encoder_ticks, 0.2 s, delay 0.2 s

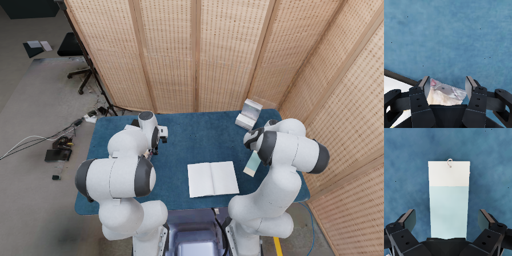R joints -22 12 1 -145 0 157 -32, 430 -415 57, 0 1 -100, -56 -83 0, 85. L joints 14 -6 -17 -150 -3 144 39, 432 230 148, 0 0 -100, -100 -10 0, 50. Camera -169 29 1227, 57 -2 -82, -3 -100 0
1797,2189,2059,400,2049,3836,1680,85,2212,1984,1850,345,2016,3691,2487,50

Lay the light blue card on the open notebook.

1796,2246,2056,410,2047,3880,1677,85,2212,1977,1850,341,2015,3690,2488,50
